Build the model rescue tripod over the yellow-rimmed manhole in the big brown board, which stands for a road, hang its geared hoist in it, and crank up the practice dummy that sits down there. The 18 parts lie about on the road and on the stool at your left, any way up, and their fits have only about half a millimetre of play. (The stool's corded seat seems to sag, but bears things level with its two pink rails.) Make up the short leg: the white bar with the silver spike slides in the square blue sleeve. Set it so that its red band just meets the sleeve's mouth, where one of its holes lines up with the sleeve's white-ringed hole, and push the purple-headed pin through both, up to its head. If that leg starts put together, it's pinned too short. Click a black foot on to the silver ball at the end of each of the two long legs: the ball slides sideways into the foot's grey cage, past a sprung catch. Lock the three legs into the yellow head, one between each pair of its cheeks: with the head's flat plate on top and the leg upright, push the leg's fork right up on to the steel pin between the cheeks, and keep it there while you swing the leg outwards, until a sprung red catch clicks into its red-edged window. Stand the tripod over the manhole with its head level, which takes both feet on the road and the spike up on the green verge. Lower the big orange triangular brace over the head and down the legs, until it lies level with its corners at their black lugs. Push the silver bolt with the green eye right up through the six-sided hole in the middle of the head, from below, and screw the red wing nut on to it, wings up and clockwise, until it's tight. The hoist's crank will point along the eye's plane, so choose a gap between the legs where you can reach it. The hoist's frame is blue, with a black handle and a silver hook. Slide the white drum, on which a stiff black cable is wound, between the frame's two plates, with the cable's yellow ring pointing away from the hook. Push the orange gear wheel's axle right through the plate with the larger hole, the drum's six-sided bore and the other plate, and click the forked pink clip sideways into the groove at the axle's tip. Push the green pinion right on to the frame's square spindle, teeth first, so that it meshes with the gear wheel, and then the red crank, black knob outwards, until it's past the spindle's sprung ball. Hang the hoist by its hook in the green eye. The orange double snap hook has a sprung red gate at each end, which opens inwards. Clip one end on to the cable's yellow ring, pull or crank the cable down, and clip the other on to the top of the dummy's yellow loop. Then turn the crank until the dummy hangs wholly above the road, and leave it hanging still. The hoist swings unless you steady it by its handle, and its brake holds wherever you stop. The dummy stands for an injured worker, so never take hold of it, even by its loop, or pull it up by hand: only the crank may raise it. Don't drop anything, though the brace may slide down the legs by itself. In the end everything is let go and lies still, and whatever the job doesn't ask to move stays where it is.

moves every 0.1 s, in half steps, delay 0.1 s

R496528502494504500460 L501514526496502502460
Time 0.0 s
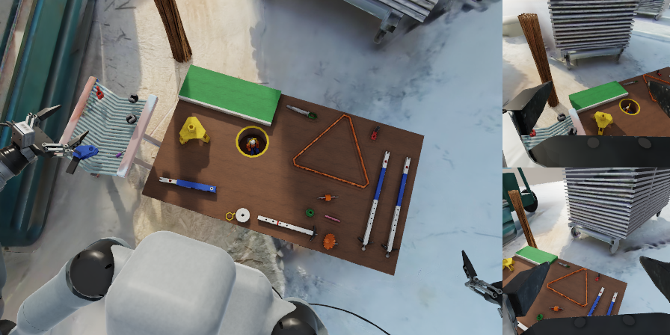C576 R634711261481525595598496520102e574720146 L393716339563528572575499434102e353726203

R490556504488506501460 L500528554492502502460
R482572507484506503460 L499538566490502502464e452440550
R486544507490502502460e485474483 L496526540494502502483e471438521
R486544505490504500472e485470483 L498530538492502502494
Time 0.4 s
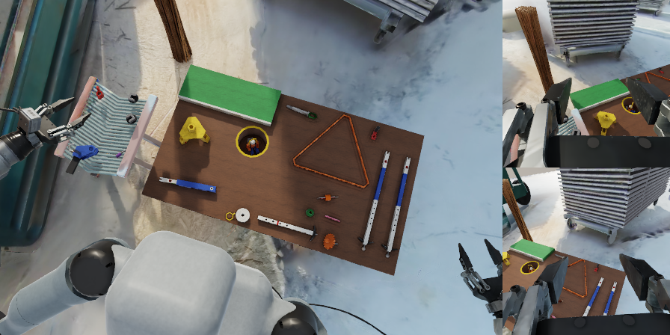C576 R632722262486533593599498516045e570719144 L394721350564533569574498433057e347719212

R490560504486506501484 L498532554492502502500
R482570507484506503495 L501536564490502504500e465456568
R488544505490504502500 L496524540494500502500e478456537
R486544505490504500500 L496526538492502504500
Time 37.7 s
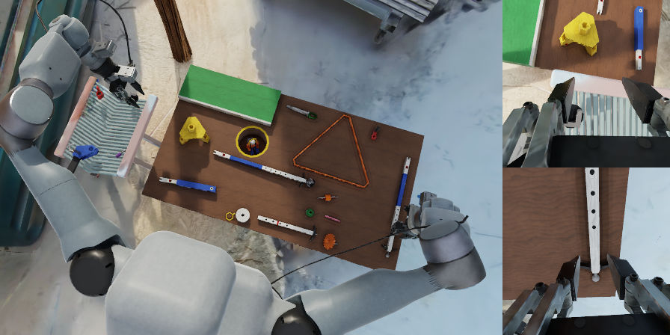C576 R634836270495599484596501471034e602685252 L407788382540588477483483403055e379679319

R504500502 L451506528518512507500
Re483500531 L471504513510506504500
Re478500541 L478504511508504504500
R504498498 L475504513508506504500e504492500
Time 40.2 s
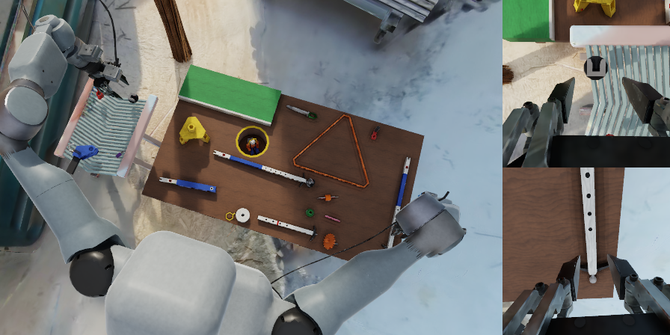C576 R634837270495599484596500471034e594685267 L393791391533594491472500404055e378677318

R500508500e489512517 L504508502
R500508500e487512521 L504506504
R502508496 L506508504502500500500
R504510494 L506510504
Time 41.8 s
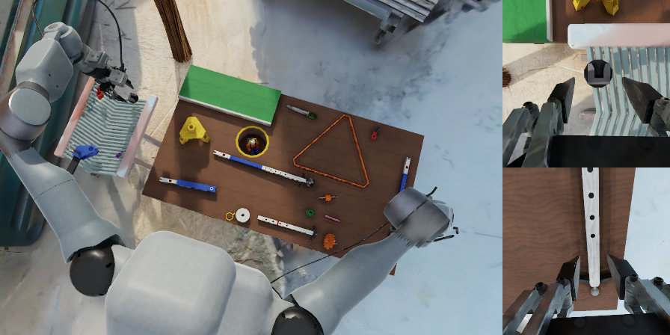C576 R634844270495599485596501471034e591693272 L395798390532594491471501404055e378681319

R502508494 L506510500e492510496
R504508494 L506508500
R502508496 L504510498
R502510496 L504510500
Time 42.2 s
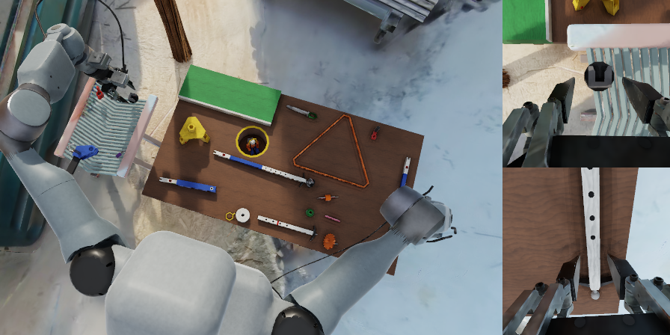C576 R634846269495599484596500472034e590695273 L396799390533594491471501404055e377682318

R500508498 L504510500
R502504498500500500466 L504506500502500500460
R502500500500500500466 L502502502502500500460
R502500500500500500476 L502500500500500500460
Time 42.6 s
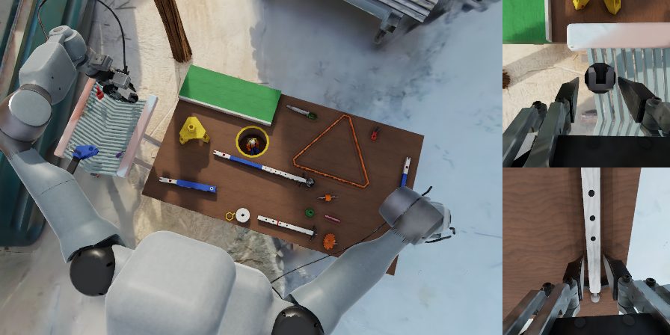C576 R634847269495599484596500472014e590696273 L397800390533594492470502405035e377682319

R500500498500500500487 L500500500500500500466
R500500498500500500487 L500500500500500500466
R500500498500500500487 L500500500500500500466
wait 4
R490460502502498502490 L510464492496500500490
R482418507504496506490 L521428485494500498490
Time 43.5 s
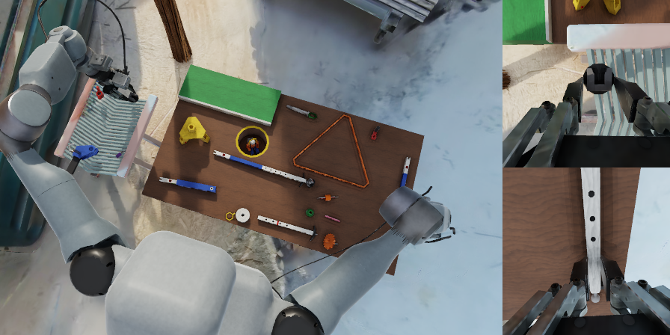C576 R633845269495599485596501473014e590693272 L397799389532594490470500405035e377681318

R465422520508496510490 L545442478492498496490
R449448524511494514490 L558478463488498495490
R439464521509492516490 L564498451484500495490
R445464522509492516490 L564496455486500495490
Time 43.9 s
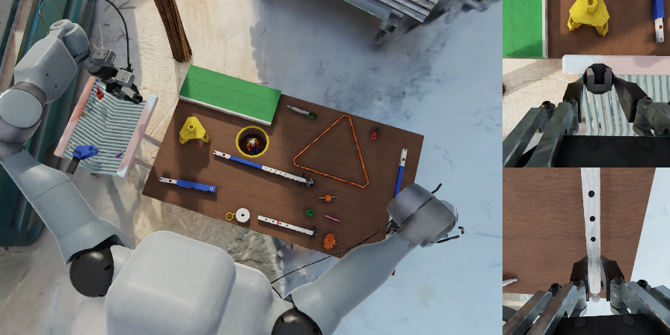C576 R625832273487599491597511477014e589681270 L406791383535592483471494404035e377676316

R443464525511492516490e505458478 L566494457486500495490
R445464522511492514490e507460474 L564496455486502497490
R441464527511492516490 L564494457486502497490
R439462527511492518490 L566494455486500495490
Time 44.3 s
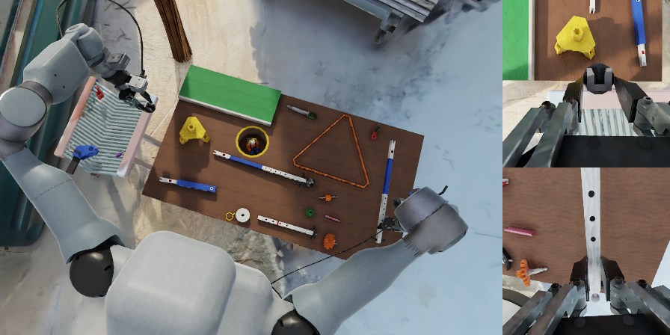C576 R614825278477597497596522485014e590673267 L419790374538589474471485405035e378675317

R443464527511492516490 L562496457486500495490
R445464524513492515490 L562496455484500495490
R443464525513492515490e505472476 L564496455484500497490
R443464525511492516490 L562496455486500497490
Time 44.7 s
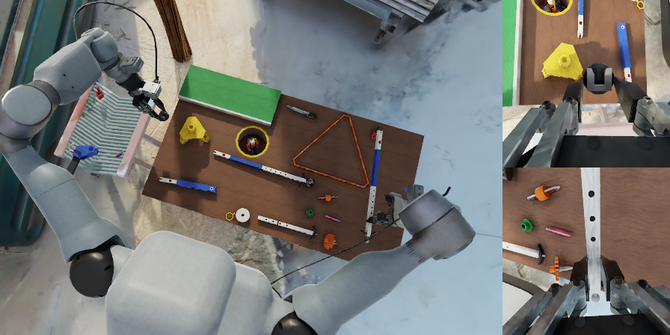C576 R601818283466594504594535494014e589667264 L432789364541584465471476407035e381674319

R441462527511492516490 L564496455486500495490
R443462527511492516490 L564496453484500495490
R443464525511492516490 L562498453484500497490
R443464527511492516490e509484474 L562496453486500497490
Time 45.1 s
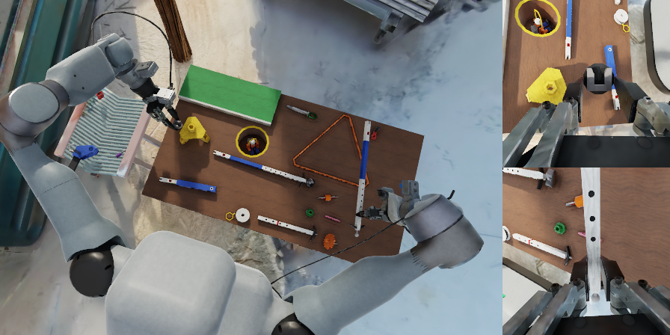C576 R590810288456589508590544503014e590663260 L444788356544579457471467410035e385675321

R443462527511492516490e511486471 L562496453486500495490
R443462527511492516490 L562496453484500495490
R443464527513490515490 L562498455484500497490
R443464525513492515490 L562498455484500497490
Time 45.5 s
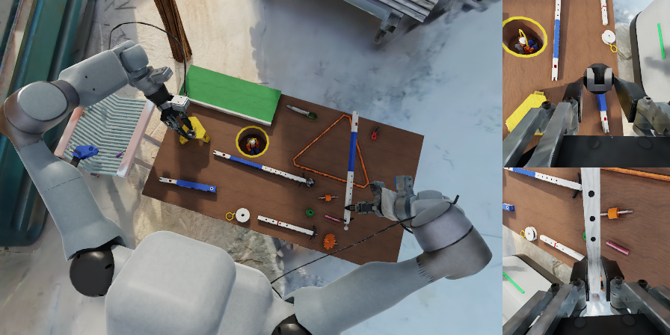C576 R580804293447584512585552511014e591661257 L455788348547573450470460413035e388676323

R443464525511492516490 L562496453486500495490
R443462525511492516490 L560496453486500495490
R443462525511490516490 L562496453484500497490
R443462525511490516490e511500481 L562498453484500497490
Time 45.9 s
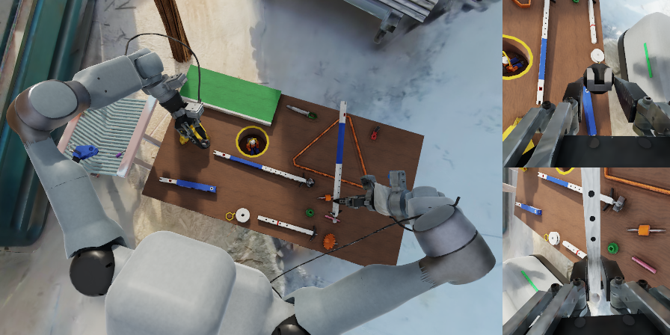C576 R569797298437577514578560520014e591659255 L467787339549566443469452418035e392677325

R443464525511492516490e513502479 L562498453486500497490
R443462527511492518490 L560498453486500497490
R443462525511492516490 L560496453484502495490
R445464524511492516490 L560496455484500495490
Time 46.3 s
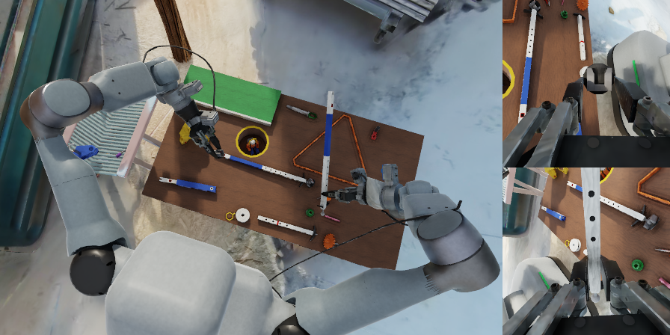C576 R558790303429568516570565530014e593660252 L479786330551558437467445423035e397680328

R443462523511492516490 L562496455484500497490
R443464525511492516490 L562496455486500497490
R443462525511490516490e510512494 L562496453486500495490e519532511
R443464525511490516490e512516493 L560496453484500495490e517536511
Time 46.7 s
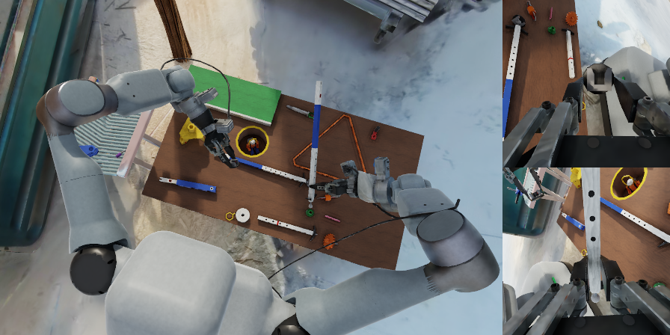C576 R547783308421559516560570539014e593660252 L491785322553550432466439428035e403685330

R445464524511492516490 L562496453484500495490
R445464522511492516490 L562496455486500497490
R443462523511492518490 L560496457486500497490
R447466520509492516490 L556496457486500497490
